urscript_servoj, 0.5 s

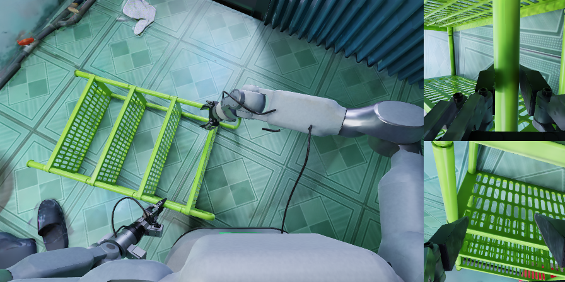R joints 7 71 -69 83 -136 35 20, 484 142 248, 15 53 -83, -99 4 -15, 69. L joints 103 -2 21 -110 29 10 -37, 155 293 175, 58 -45 -68, -68 20 -71, 22. Camera 159 103 1103, 26 0 -97, -1 -100 0
servoj([0.1278, 1.2336, -1.2032, 1.4433, -2.3677, 0.6111, 0.3456]) # right
rq_move(82) # right
servoj([1.8043, -0.0318, 0.3621, -1.9227, 0.4988, 0.1716, -0.6490]) # left
rq_move(199) # left

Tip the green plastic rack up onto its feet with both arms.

servoj([0.1206, 1.3085, -1.2158, 1.3756, -2.2543, 0.6891, 0.1344]) # right
rq_move(79) # right
rq_move(255) # left
